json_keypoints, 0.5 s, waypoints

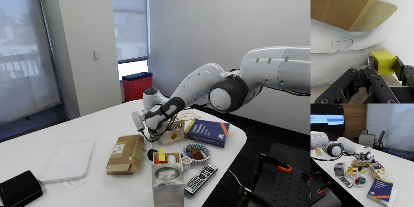R 806 -191 25, 26 -26 -93, 81 -47 36, 35. Camera 158 544 616, 59 -72 -37, -78 -63 -3
{"arm": {"points": [774.4, -159.7, 136.2, 783.4, -178.0, 14.8, 827.8, -204.0, 34.6]}}

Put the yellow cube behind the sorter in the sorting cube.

{"arm": {"points": [765.4, -167.6, 319.0, 785.4, -192.5, 202.9, 801.7, -202.0, 209.5]}}
